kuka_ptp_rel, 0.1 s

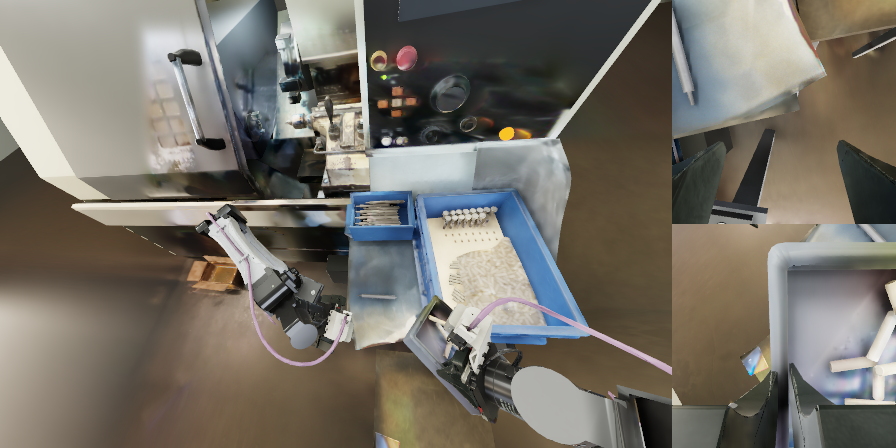R joints 97 66 78 -51 4 30, -41 -95 300, -2 78 -63, 90 -26 -36, 7. L joints -113 60 44 -41 -20 -27, -57 160 127, 11 -60 -79, -99 -17 -1, 82. Camera -51 -5 805, 37 39 -84, 43 -88 -22

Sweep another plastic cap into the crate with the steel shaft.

R: PTP_REL {A1 -3.40, A2 -0.38, A3 0.42, A4 -0.22, A5 -1.14, A6 0.34}
R: GRIP(0.0)
L: PTP_REL {A1 0.05, A2 0.00, A3 -0.06, A4 -0.03, A5 0.02, A6 -0.08}
L: GRIP(83.2)
